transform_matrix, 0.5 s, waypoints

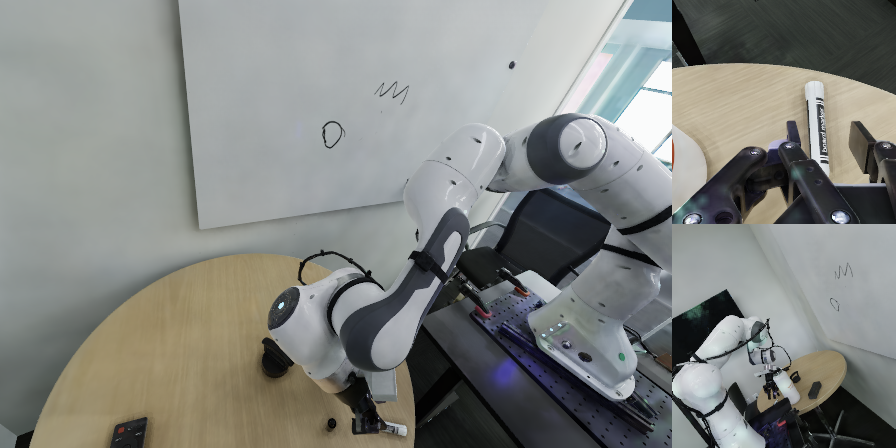R 482 -91 61, -54 40 -74, 60 80 0, 42. Camera 793 7 655, -52 -66 -55, -84 49 21
matrix: -0.593 0.598 -0.538 0.482 0.446 0.801 0.399 -0.091 0.670 -0.004 -0.743 0.061; gripper: 0.042

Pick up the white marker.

matrix: -0.608 0.595 -0.525 0.482 0.456 0.804 0.383 -0.087 0.650 -0.006 -0.760 0.028
